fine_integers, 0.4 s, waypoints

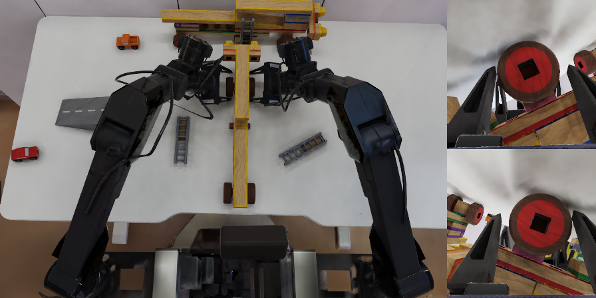R 487 -45 29, 28 65 -70, -93 0 -37, 67. L 487 18 35, 30 -64 -71, 92 -1 39, 67. Camera -1 33 954, 32 0 -95, 0 -100 0
48714,-4538,2884,-17936,15505,2964,6708,48722,1818,3481,18067,15485,-2597,6699

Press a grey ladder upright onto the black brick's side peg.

48407,-5172,3147,-17923,15556,3093,6716,48140,2725,4141,18073,15642,-2714,6730
